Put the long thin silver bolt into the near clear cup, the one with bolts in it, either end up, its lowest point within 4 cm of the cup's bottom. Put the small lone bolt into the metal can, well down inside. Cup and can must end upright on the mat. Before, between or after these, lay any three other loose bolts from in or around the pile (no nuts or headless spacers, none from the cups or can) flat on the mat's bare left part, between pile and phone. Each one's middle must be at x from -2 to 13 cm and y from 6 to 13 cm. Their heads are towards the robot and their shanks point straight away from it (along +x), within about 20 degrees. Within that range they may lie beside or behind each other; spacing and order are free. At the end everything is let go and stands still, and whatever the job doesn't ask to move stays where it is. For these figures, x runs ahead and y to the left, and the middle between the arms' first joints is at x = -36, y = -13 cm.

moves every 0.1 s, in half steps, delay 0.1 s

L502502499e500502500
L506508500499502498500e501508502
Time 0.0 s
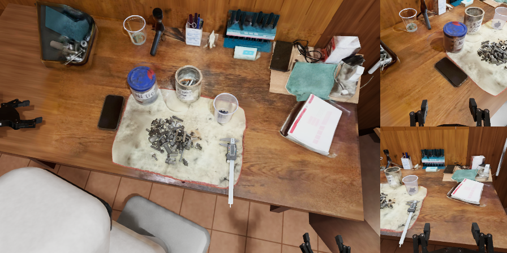C566 R578675252506527596600502494071e503679160 L382680341560559553567498426070e336644227

L515518499499504498500e500518506
L525526498499508496500e500528511
L535532498500510494500e500538513
L546538499500512494500e502546516
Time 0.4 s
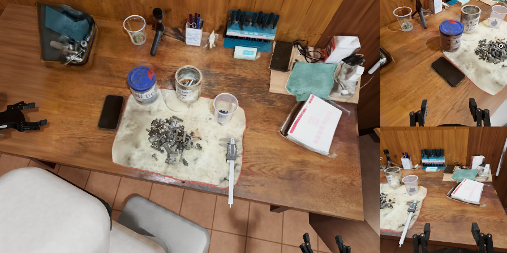C566 R578675252506527596600502494070e503679160 L385684340563559551564497424070e337648229

L556542497500514494500e504552522
L568542495502518493500e506556528
L582544492502522493500e507560533
L594544490502526493500e508564542
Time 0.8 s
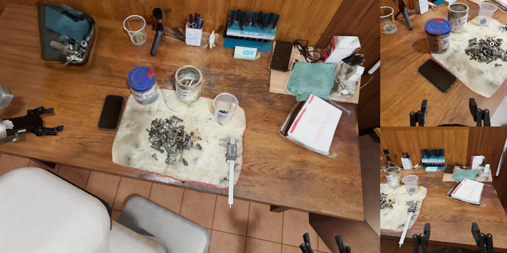C566 R578675252506527596600502494070e503679160 L396694340570557544556495417070e337658233

L604540489504530494500e510564547
L610536487507532495500e514564552
L615532483508534497500e516562558
L619528477508538499500e519560565
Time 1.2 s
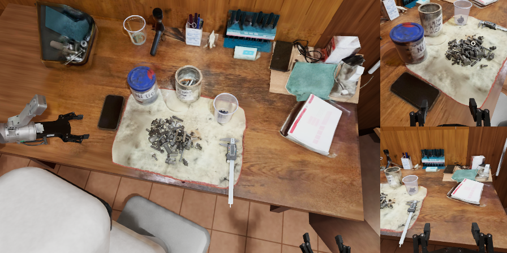C566 R578675252506527596600502494070e503679160 L415703337578554530538497407070e340670242

L620524475511540502500e523554570
L617522472516540503500e523548572
L613518467517542507500e526542574
L606518463518544509500e528536579
